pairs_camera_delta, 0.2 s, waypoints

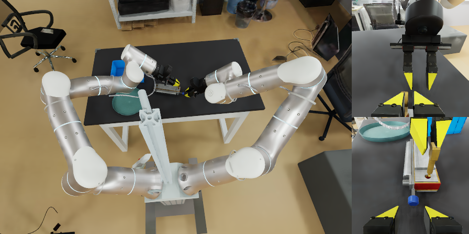R 80 -164 1233, -68 25 69, 17 -86 48, 30. L 8 -225 1201, 80 40 45, -18 87 -47, 9. Camera 1036, -2 -48 -88

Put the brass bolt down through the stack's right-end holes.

R: position x=+0 y=+0 z=+0 rotation rx=+0.0 ry=+0.0 rz=+0.0 grip=-1 | L: position x=+0 y=+2 z=+2 rotation rx=-0.3 ry=+0.2 rz=-0.2 grip=-9
